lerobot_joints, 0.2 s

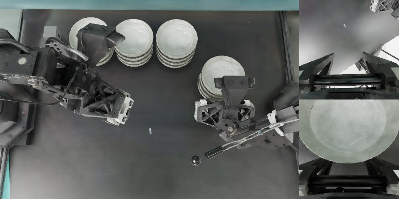R joints 18 9 44 -43 57 138, 41 -193 40, 61 2 -79, 0 -100 -2, 64. L joints -4 -8 9 -2 70 -73, -41 82 263, -7 -34 -94, -35 -87 34, 63. Camera -162 -4 799, 26 1 -96, 1 -100 -1
{"right_j1.pos": 18.0, "right_j2.pos": 8.7, "right_j3.pos": 44.4, "right_j4.pos": -42.7, "right_j5.pos": 56.9, "right_j6.pos": 137.7, "right_grip.pos": 99, "left_j1.pos": -4.3, "left_j2.pos": -7.9, "left_j3.pos": 8.5, "left_j4.pos": -2.2, "left_j5.pos": 69.6, "left_j6.pos": -72.6, "left_grip.pos": 98}

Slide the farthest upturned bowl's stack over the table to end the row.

{"right_j1.pos": 13.2, "right_j2.pos": 8.7, "right_j3.pos": 45.7, "right_j4.pos": -45.8, "right_j5.pos": 54.5, "right_j6.pos": 136.5, "right_grip.pos": 100, "left_j1.pos": -4.3, "left_j2.pos": -7.9, "left_j3.pos": 8.5, "left_j4.pos": -2.2, "left_j5.pos": 69.6, "left_j6.pos": -72.6, "left_grip.pos": 100}
